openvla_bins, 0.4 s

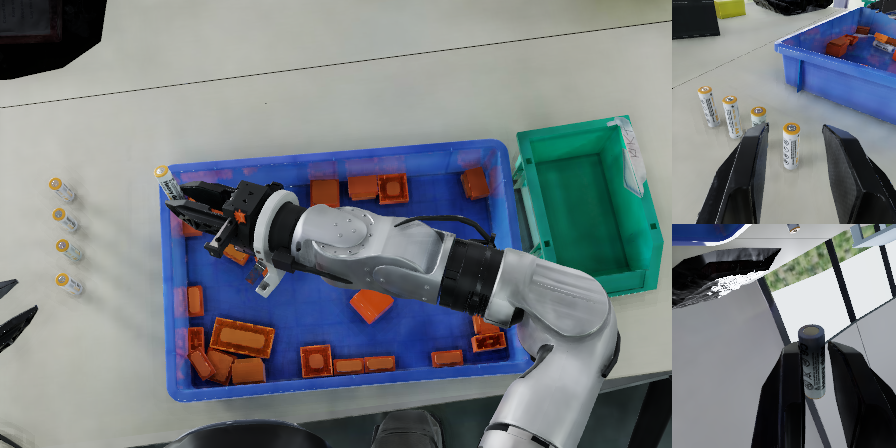R -144 -25 811, -89 -26 37, -43 71 -55, 14. L -315 76 856, 75 -58 32, 65 74 -19, 29. Camera 932, 0 -26 -97

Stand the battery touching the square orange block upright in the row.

127 128 128 128 128 128 0 127 128 125 128 128 128 93
